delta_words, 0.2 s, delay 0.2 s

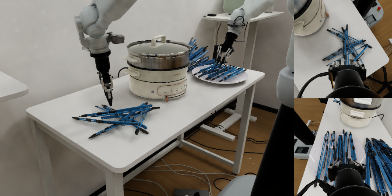R 410 427 1438, -39 85 -36, -74 -5 67, 19. L -137 402 885, 11 99 0, 29 -3 -96, 42. Camera 483, 0 40 92, 100 0 0

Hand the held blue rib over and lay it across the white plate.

R right 0 tipaway 0 close 19 L left 2 down 1 near 5 tipaway 0 open 1
